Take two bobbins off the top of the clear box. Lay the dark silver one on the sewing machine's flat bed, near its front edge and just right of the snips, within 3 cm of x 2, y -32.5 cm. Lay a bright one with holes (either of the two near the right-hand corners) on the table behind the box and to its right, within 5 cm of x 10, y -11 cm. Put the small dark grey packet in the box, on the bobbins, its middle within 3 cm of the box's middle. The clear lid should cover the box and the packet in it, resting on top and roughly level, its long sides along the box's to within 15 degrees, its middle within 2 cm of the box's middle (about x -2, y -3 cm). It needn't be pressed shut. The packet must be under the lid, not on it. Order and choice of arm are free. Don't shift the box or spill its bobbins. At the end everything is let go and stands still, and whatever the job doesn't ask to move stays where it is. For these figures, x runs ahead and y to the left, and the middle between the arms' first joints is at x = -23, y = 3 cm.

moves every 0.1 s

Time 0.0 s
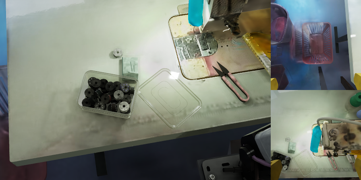C565 R527604356491588547598500518094 L378607327492590543598500517094

R489506492500495500492
R477512485499490499492
R461520473499482499483
R452521468501479500487
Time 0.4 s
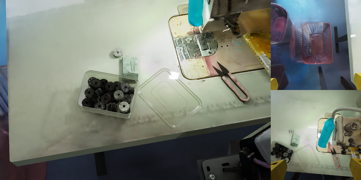C565 R519610350487590541595499532078 L378607327492590543598500517094

R451525466502477500481
R451527468502477501486
R455535472502476500481
R458540474502474500487
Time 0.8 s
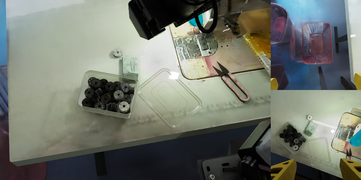C565 R504623337480592533582498557053 L378607327492590543598500517094

R464547476502470500483
R467549478502467501488
R470551480502466501481
R469552481502464502487
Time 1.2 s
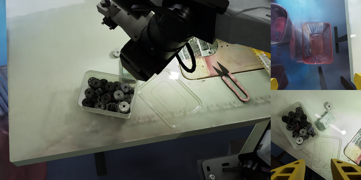C565 R498643329477595523561495579030 L378607327492590543598500517094

R472548486503471504493
R474546491503479504500
R477540496503487505500
R479536499502492505500
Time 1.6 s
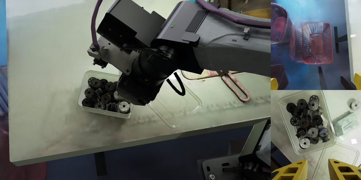C565 R494660325475595519545494589026 L378607327492590543598500517094

R483521501502495506500
R486508501502496506500
R488499501502497505500
R490498499501497504500
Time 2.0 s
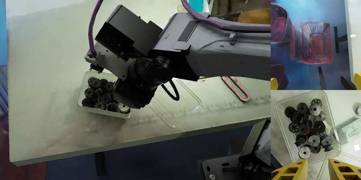C565 R492664326472594520544494590026 L378607327492590543598500517094

R494499497500497502500
R495500497500497502500
R497500497
R498501498
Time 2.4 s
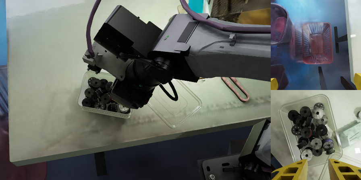C565 R490663326469593520542495591026 L378607327492590543598500517094

R500501498
hold
hold
hold
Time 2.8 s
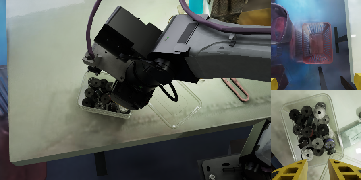C565 R490664325469593519541495591026 L378607327492590543598500517094

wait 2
R494508504500503500500
R488517507500506500500
R487522508500506499500
R489522509500505499500
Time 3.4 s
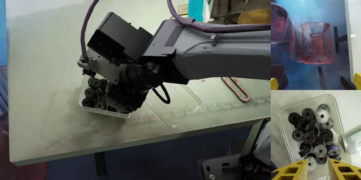C565 R488669326470594518542496590026 L378607327492590543598500517094

R493515509501504501500
R495511508502504501500
R497510507501504501500
R499510506501504500500
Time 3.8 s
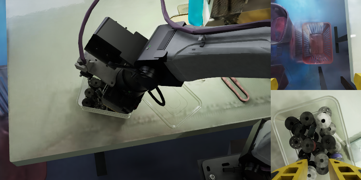C565 R486672326469593519543496590026 L378607327492590543598500517094

R500510505501503499500
R502510504501503499500
R501507505501503499500
R502506504501503499500
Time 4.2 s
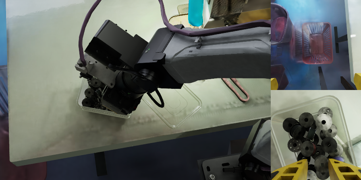C565 R485674327468593519543496590026 L378607327492590543598500517094

R503505504500503498500
R503505503500503498500
R503504504500503498500
R503504503500503498500
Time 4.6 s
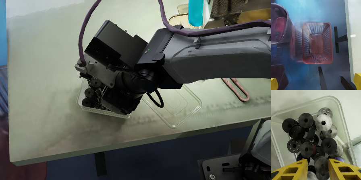C565 R485674327468593519544496590026 L378607327492590543598500517094

R504504503500503498500
R504503502500502498500
R504503501
R503502500
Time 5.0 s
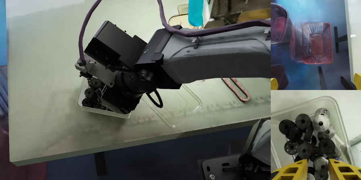C565 R485674328469593521545495589026 L378607327492590543598500517094

R503502499
R502502499
R502501499
R502501499
R502501499
R502501498
R502501498
R502501498
R502501499
R502501499
hold
R500496500500500501500
R498492501501500502500
R497486502502500505500
R495480503504500507500
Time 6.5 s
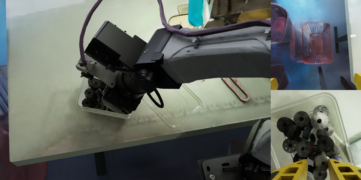C565 R486674327471594520545495589026 L378607327492590543598500517094

R493475504505500509500
R489471506506500511500
R488475506506500511500
R488481506505500509500
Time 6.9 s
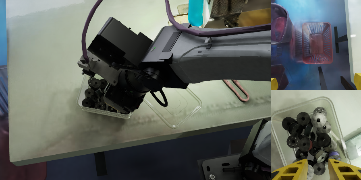C565 R487671327468592522546495589026 L378607327492590543598500517094

R489485506504500508500
R489486506504500508500
R489485506504500508500
R489485506504500508500
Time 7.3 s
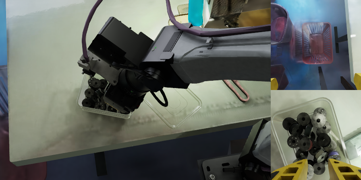C565 R487670327468592522546495589026 L378607327492590543598500517094

R489486506504500508500
R491490505503500506500
R494495503502500504500
R497498501
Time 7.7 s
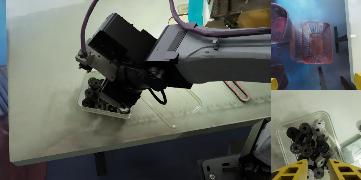C565 R484667328462589525546495589026 L378607327492590543598500517094

hold
hold
hold
hold
R501501499494511500505
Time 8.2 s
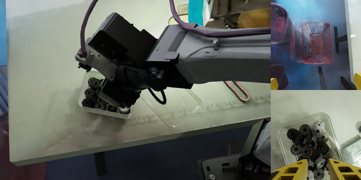C565 R484667329462589525547495588027 L378607327492590543598500517094

R502501500489523500505
R503501500481538501500
R503501501476549501500
R504503500472556500500
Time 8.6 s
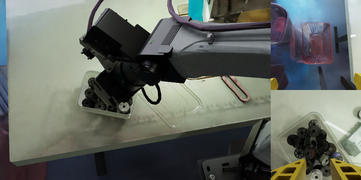C565 R484666328467592522573510568030 L378607327492590543598500517094

R506505498469560499500
R508506498468562499500
R509506497467563499500
R509505496467563499500
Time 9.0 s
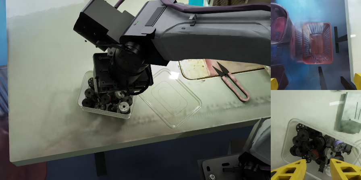C565 R484666329475596512596524512030 L378607327492590543598500517094

R508505494467562499500
R507504494466562499493
R506504494466562499493
R505504494467561499500
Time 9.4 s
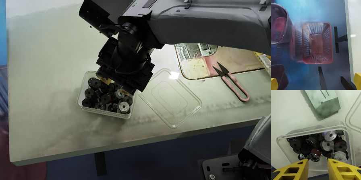C565 R485667329474597497583521448024 L378607327492590543598500517094

R504504493467559499500
R503505493472547498500
R504507494477537497500
R504511494484523496500
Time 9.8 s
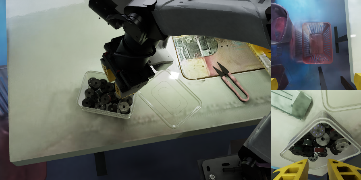C565 R485667328469594488551506414024 L378607327492590543598500517094

R505513494489513496500
R505515494493507496500
R506516495494504496500
R506513496495503496500
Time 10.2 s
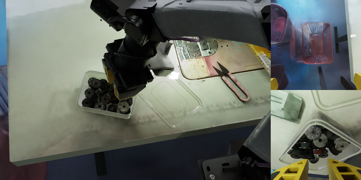C565 R485668328467594487545503411024 L378607327492590543598500517094

R506511496496502496500
R506509496496501495500
R507509496496501495500
R507509496496501495500
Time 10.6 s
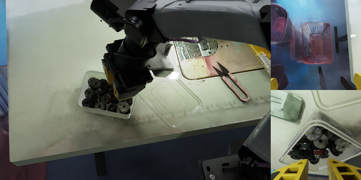C565 R485669328467593487544503410024 L378607327492590543598500517094

R507509496496501495500
R506507496496501496500
R505504498497501497500
R504501499
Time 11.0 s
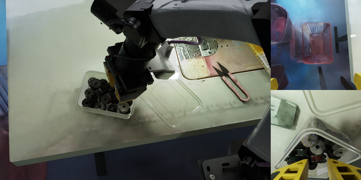C565 R486671327470594485544499410024 L378607327492590543598500517094

hold
hold
hold
R498499500
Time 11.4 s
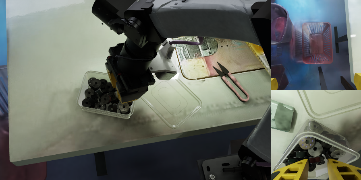C565 R486671327471594484543498410024 L378607327492590543598500517094

R498499501
R498499501
R498499501
R498499501
R498499501
R498499501
R498499501
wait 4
R499501501
R499503503
R499505503
R499506502
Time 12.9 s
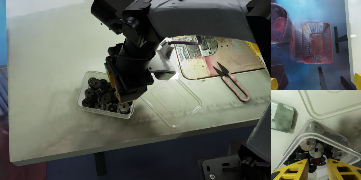C565 R486672327471594483543497410024 L378607327492590543598500517094

R499506502
R500506501
R501507500
R503508499
